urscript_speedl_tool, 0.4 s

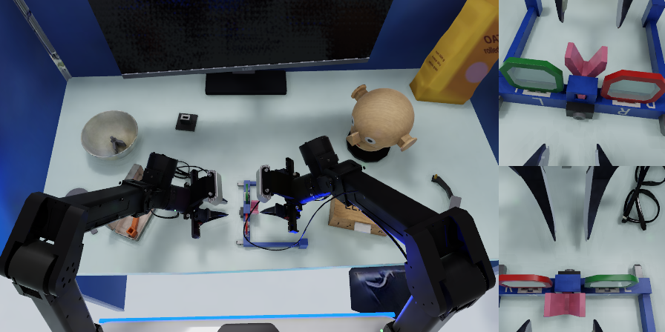R 37 790 316, -72 70 0, 2 2 100, 41. L -63 827 319, 82 57 4, 9 -6 -99, 33. Camera 864, 0 89 46, 100 0 0

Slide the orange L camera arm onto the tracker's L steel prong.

speedl(in_tool([-0.001, 0.001, -0.004, 0.00, 0.00, 0.00]), a=5) # right
rq_move(138) # right
speedl(in_tool([-0.083, -0.020, -0.118, 0.70, -0.74, -1.02]), a=5) # left
rq_move(201) # left
